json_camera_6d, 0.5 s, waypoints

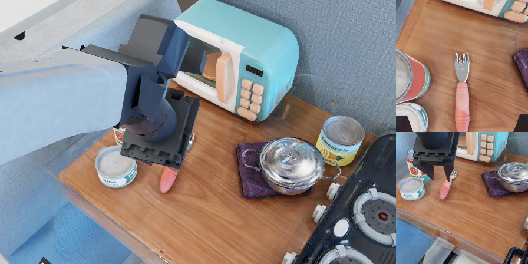R -53 48 614, 15 21 96, 95 22 -20, 37. Camera 569, 0 -64 -76
{"arm": {"position": [-0.053, 0.048, 0.614], "rotation": [0.259, -0.951, 0.171, 0.954, 0.224, -0.200], "gripper": 0.037}}

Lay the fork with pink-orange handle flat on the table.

{"arm": {"position": [-0.048, 0.055, 0.655], "rotation": [0.261, -0.946, 0.193, 0.955, 0.223, -0.197], "gripper": 0.036}}
